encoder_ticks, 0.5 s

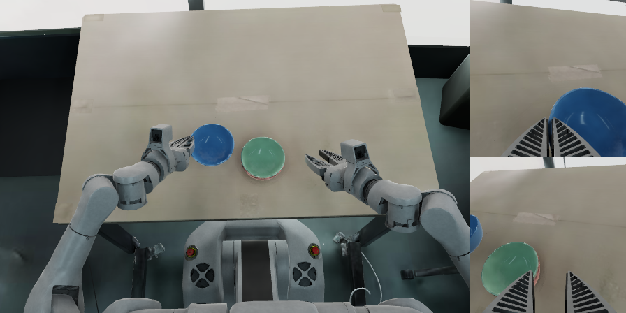R joints -90 -58 21 -144 111 -57 -42, 447 -164 180, 63 37 -68, 33 -92 -20, 39. L joints 74 51 -5 -131 -103 59 45, 523 189 134, 65 -29 -70, -21 -96 21, 4. Camera 9 43 1252, 38 1 -92, -1 -100 -2
1028,1389,2292,411,3313,1394,1568,39,2894,2624,1995,563,881,2717,2561,4

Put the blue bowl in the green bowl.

985,1384,2334,404,3320,1391,1588,40,2694,2557,2270,557,878,2698,2648,0
